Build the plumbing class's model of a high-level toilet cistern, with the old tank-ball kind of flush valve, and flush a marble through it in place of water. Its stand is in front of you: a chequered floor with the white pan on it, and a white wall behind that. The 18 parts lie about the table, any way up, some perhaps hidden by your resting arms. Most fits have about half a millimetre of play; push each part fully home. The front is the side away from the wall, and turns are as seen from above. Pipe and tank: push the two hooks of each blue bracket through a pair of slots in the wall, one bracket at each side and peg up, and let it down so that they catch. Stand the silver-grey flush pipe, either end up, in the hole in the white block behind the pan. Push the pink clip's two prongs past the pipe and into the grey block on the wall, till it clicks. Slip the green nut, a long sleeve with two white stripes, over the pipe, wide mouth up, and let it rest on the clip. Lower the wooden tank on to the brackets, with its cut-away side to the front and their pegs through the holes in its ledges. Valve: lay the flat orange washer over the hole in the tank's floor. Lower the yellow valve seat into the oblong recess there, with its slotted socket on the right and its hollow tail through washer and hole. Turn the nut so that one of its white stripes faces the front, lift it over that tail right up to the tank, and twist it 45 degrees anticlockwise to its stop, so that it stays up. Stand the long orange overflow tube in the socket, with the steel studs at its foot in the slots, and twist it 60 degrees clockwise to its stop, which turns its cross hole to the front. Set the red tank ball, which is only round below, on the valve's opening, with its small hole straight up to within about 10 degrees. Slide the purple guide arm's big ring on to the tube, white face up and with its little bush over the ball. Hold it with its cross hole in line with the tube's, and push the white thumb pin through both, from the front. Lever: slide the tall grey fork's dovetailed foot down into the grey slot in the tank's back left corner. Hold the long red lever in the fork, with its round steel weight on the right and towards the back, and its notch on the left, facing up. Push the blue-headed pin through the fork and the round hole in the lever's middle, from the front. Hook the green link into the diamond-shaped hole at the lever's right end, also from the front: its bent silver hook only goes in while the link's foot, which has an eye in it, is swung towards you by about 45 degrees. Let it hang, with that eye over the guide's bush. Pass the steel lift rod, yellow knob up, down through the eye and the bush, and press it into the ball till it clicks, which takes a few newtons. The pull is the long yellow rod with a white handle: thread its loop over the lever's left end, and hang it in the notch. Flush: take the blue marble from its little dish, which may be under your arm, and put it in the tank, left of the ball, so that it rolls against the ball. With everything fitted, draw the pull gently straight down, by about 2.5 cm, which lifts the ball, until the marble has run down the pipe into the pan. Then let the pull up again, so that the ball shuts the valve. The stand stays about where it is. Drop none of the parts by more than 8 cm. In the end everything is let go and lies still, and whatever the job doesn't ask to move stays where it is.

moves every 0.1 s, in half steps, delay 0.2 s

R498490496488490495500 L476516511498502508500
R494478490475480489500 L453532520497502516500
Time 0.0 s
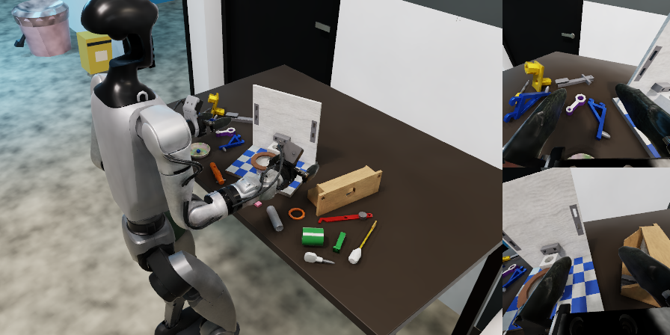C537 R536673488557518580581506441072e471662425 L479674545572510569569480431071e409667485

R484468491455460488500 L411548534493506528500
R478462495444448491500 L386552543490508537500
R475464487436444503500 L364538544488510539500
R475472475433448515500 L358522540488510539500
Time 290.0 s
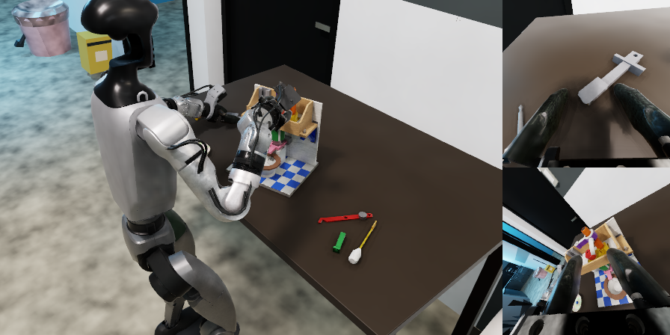C537 R520635493538526589572552454037e492647417 L486693580572547551558499419066e428655522

L504496500
L502496500
hold
hold
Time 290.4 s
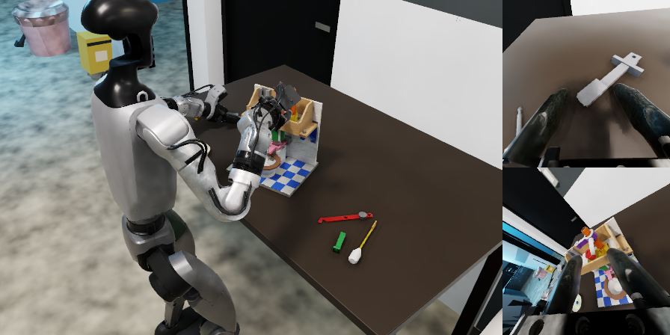C537 R520635493538526589572552454037e492647417 L487692580572547551558500418066e429655522

hold
L500500500500500500460
L500500500500500502460
L500500500500500500460
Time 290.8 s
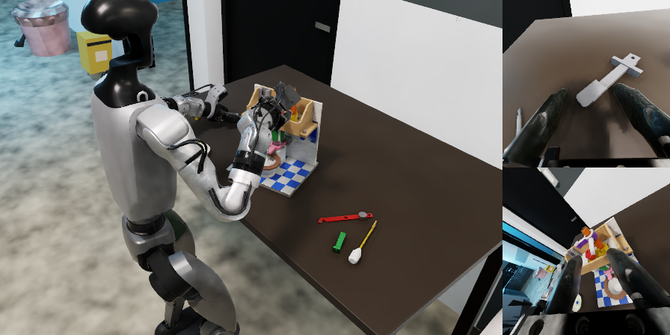C537 R520635493538526589572552454037e492647417 L487692580573547551557500418059e429655522

L500500502500500500467
L500500502500500500475
L498500502500500500475
L498500500500500500475
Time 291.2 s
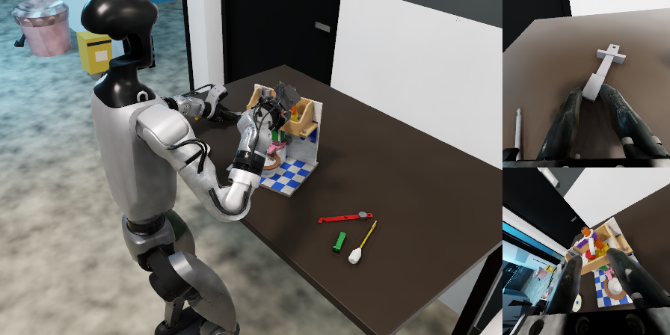C537 R520635493538526589572552454037e492647417 L487692580573547550557500418025e429655522

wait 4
R515476511512502495506 L500488500
R529452521524504489506 L500476500
R532410539537494468500 L500450500
R528382549542484450500 L502432500
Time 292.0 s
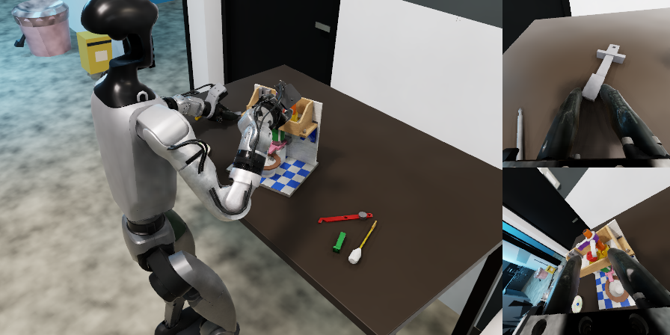C537 R521633495539521590573552456041e493647419 L487691580572547550557500418025e428655522

R502380554535474434500 L493450484488508491490
R478394555523466427500 L483480469473516483490
R454416552511462423500 L466492445455524470490
R442432549502462420500 L455486428442528459490
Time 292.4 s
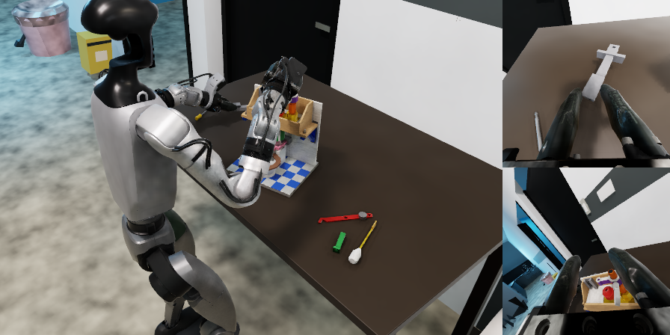C537 R524612503529488595591535477042e498644427 L486683579574548547555497416025e423655523

R432456543494462420500 L452470416436528451490
R428468539490462420500 L454460412434526449490
R425486531486464421500 L458454410430520451490
R427496527482466419500 L458454410428518453490
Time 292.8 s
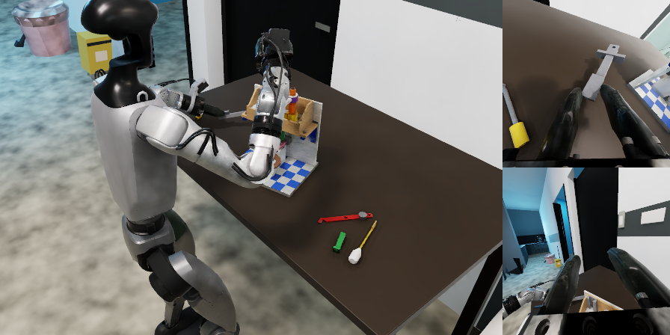C537 R513599512495479598599488503042e504635432 L477683566589542518537458417025e413656521

R431510519480470417500 L466452405426516453490
R435518515478472417500 L472456403424516455490
R442528509480474417500 L482454401422516457490
R448532504480476417500 L487454398424518457490
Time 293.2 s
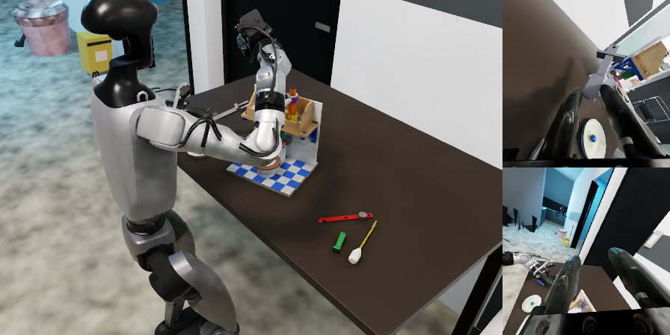C537 R498597516466499594578443527042e508625437 L470677549598520495513420442025e405658515

R456540500482478415500 L497450396426522455490
R462542498482478415500 L501446396428524455490
R468548493486476415500 L507438398430528453490
R473550489488476414500 L511432397432530451490
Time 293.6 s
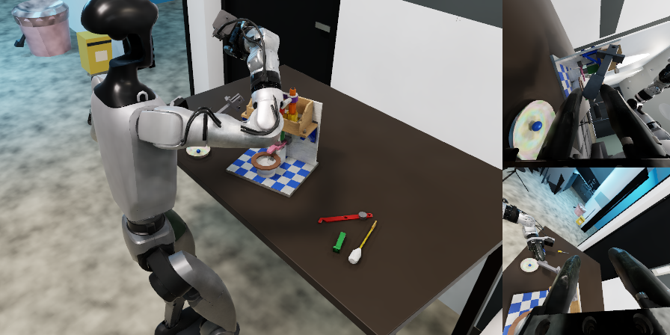C537 R488602517458529586534417545042e509615440 L469670531598490481487402483025e404662507

R479552485490474414500 L510434415444528454490
R479552483490470414500 L509440430452524458490
R483554481492466416500e497486516 L504454452465518468490
R485556479492464418500e497490516 L502462464473514475490e500502490
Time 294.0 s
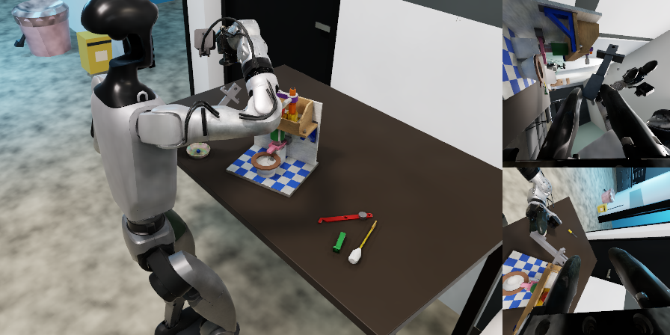C537 R482610515466555576480417552042e508609442 L472659514587457476461410522025e407666499

R483558475494458420500 L499478482483508485490e490496502
R485560471495452422500 L500490492490502492490
R484566465493446426500 L498496498492500496490
R484568459491442430500 L496498500492498498490
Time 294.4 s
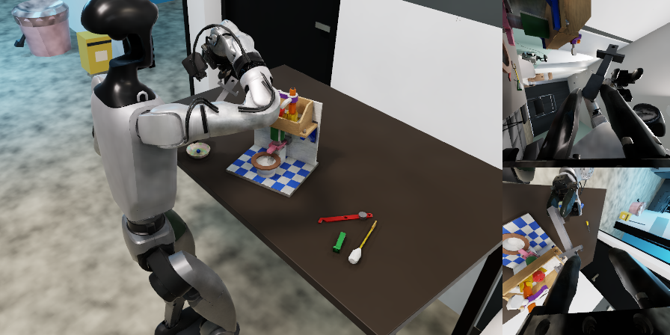C537 R478620510480572567432441543042e507607445 L473654509579443475453419535025e408666498

R486560459489446442500 L496500500494500498490
R490552460488452452500 L496500500494500498490
R495544486493472472500e498498506
R496540508497488488500e499506512 Le490496504
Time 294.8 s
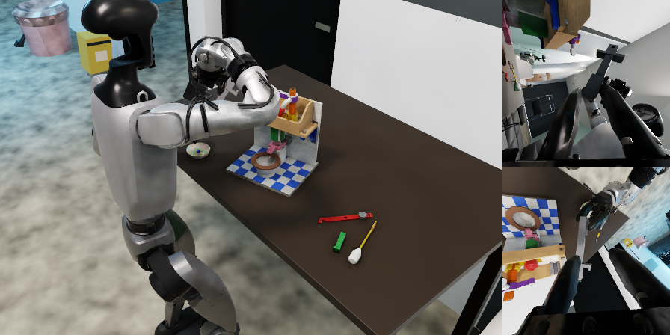C537 R475631503489581557404475516042e507607446 L473653508578442476452420536025e408666498

R501526514 Le490496506
R502510510
R504502504
R502500502
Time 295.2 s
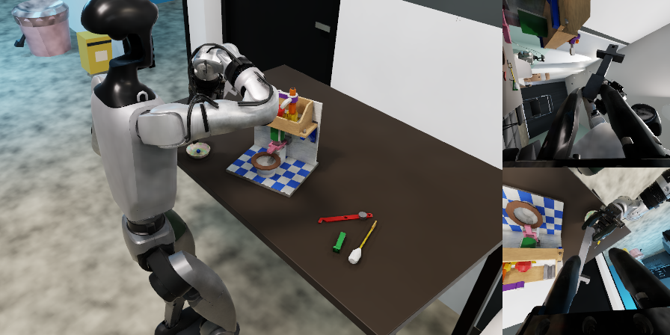C537 R474637503491583555401484507042e507608447 L473653508578442477452421538025e407666498

hold
hold
hold
hold
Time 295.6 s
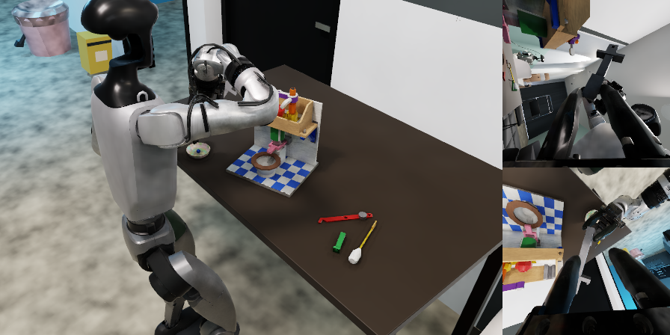C537 R474637503491583555401484507042e507608447 L473653509578441477452421538025e407666498

hold
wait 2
R498512510
R497524520498502500500
R497532524
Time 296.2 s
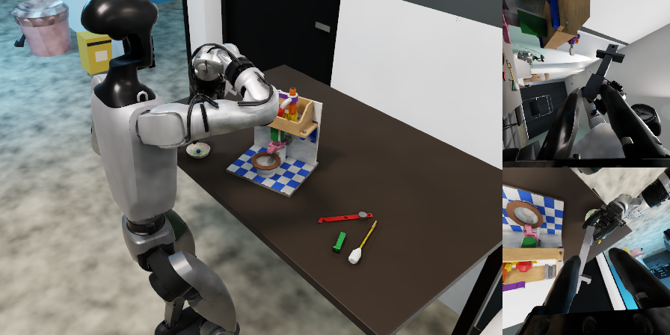C537 R474638503491583555402484508042e507608448 L473653508578442477452421538025e407666498

R499534524
R501530522
R501526520
R501518514
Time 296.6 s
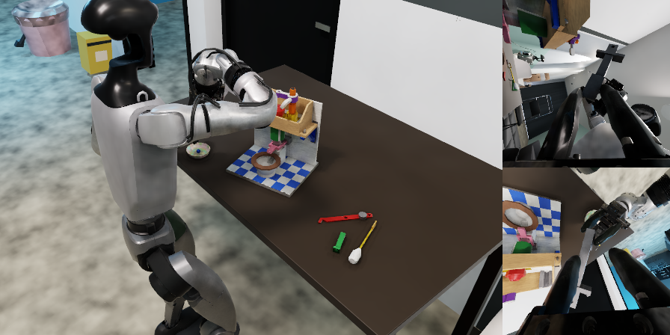C537 R473643507491584554402483509042e506611451 L473653509578442477452421538025e407666498

R498514510
R498506504
R496502502
hold
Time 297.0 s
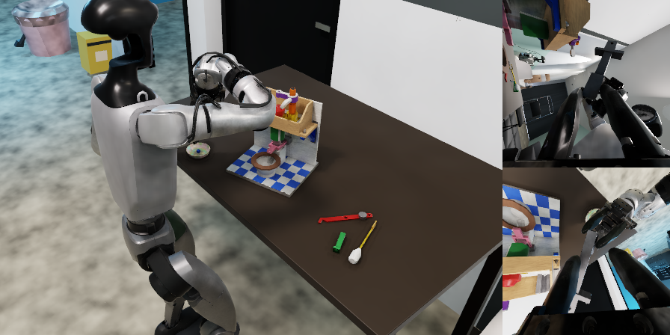C537 R474646510492584554402484509042e506614453 L473654509578442478452421537024e406666498

hold
hold
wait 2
R498500500500498500460
R498500500500498500460
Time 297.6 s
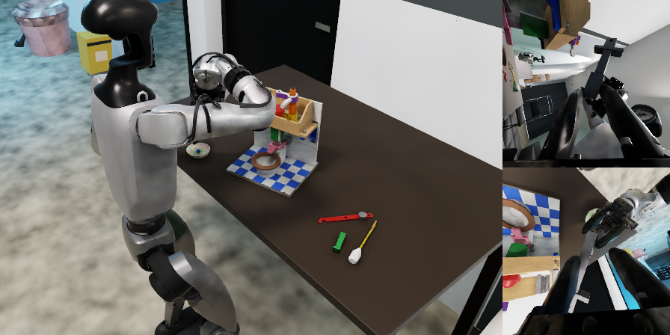C537 R473646510492584554402484509043e505614453 L473654509578442478452421537024e406666498

R498500500500498500473
R498500500500500500492
L502504502
L502504502
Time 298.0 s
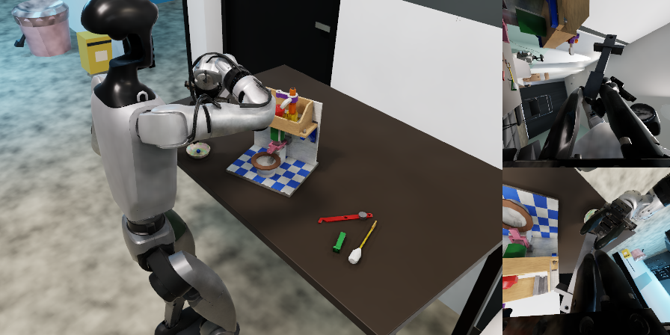C537 R473647510490584554402483508000e505614453 L473653508577441477452421538023e407666498

L502504502
hold
hold
hold
